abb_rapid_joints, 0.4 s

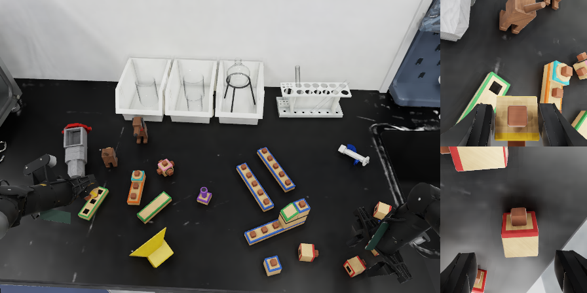R joints -8 103 -62 17 66 52, 289 -282 62, -9 27 -96, -92 -39 -3, 55. L joints 26 103 -59 -58 35 49, 416 383 92, 65 -24 -72, 19 -87 46, 31. Camera -1 24 766, 65 3 -76, 5 -100 0
T_ROB_R: MoveAbsJ [-8.1,102.5,-62.4,16.7,66.2,52.0], vmax, fine, tool0;
T_ROB_R: g_MoveTo 55.1;
T_ROB_L: MoveAbsJ [25.6,103.2,-59.4,-58.5,34.8,48.5], vmax, fine, tool0;
T_ROB_L: g_MoveTo 31.0;

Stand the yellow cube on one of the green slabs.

T_ROB_R: g_MoveTo 55.5;
T_ROB_L: MoveAbsJ [23.3,104.6,-63.0,-58.4,29.7,67.7], vmax, fine, tool0;
T_ROB_L: g_MoveTo 0.0;
